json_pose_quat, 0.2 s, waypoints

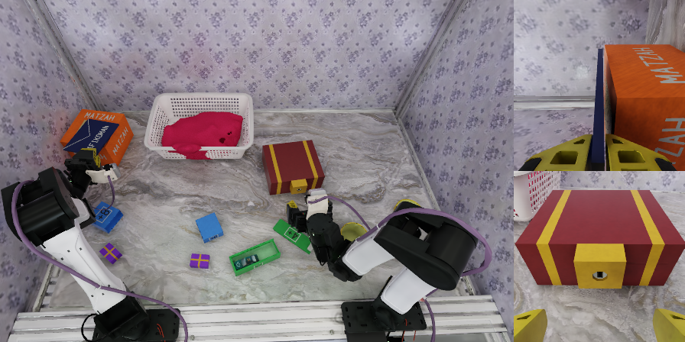R 300 -139 76, 94 12 -32, 12 -99 0, 67. L 465 495 122, 99 -9 -5, -5 -1 -100, 6. Camera -122 35 848, 57 -4 -82, -4 -100 2
{"right": {"position": [0.300, -0.139, 0.076], "rotation": [0.038, -0.812, -0.050, -0.580], "gripper": 0.067}, "left": {"position": [0.465, 0.495, 0.122], "rotation": [0.462, -0.492, 0.530, -0.513], "gripper": 0.006}}

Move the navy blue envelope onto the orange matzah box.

{"right": {"rotation": [0.037, -0.812, -0.049, -0.580], "gripper": 0.068}, "left": {"position": [0.471, 0.504, 0.116], "rotation": [0.481, -0.492, 0.516, -0.509], "gripper": 0.000}}
